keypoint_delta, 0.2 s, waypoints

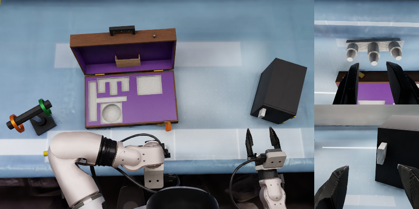R 293 843 152, -6 8 99, 100 0 6, 59. L -12 865 103, -1 98 20, -100 1 -9, 35. Camera 940, 0 96 27, 100 0 0

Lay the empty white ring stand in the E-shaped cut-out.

R500500500495500500504500500 L501499499505499505496499502
